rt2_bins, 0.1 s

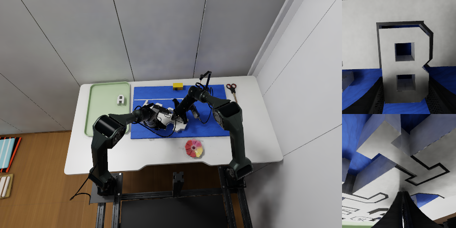R 340 -33 57, -17 51 -84, -95 -31 0, 0. L 307 81 38, 17 -7 -98, -45 -89 -1, 40. Camera -169 14 1057, 47 -3 -88, -6 -100 0

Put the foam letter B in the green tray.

0 128 128 128 128 128 128 255 128 128 131 128 128 128 204
